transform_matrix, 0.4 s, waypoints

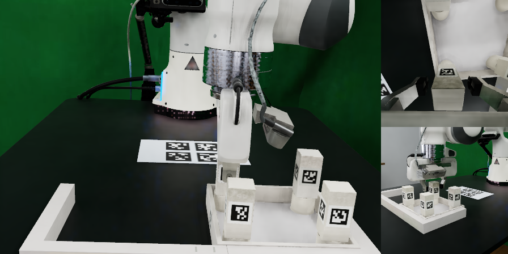R 536 5 76, 0 0 -100, 99 -15 0, 58. Camera 1087 -109 289, -95 10 -28, 9 99 5
matrix: 0.150 0.989 0.000 0.536 0.989 -0.150 0.003 0.005 0.003 -0.001 -1.000 0.076; gripper: 0.058

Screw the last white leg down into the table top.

matrix: 0.152 0.988 0.000 0.535 0.988 -0.152 0.003 0.005 0.003 -0.001 -1.000 0.134; gripper: 0.079
